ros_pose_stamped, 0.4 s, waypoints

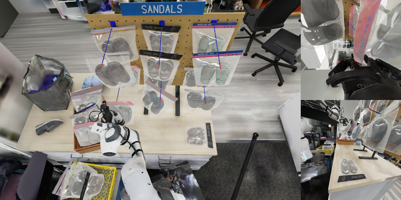R 641 140 456, 98 -13 -15, -16 -8 -98, 44. Camera 10 -1 1447, 48 -12 -87, -35 -94 -6
pose: {position: {x: 0.6408, y: 0.1398, z: 0.4558}, orientation: {x: -0.526, y: 0.545, z: -0.511, w: 0.406}}
gripper: {position: 0.0435}

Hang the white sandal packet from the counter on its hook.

pose: {position: {x: 0.6494, y: 0.1355, z: 0.4560}, orientation: {x: -0.526, y: 0.544, z: -0.512, w: 0.406}}
gripper: {position: 0.0044}
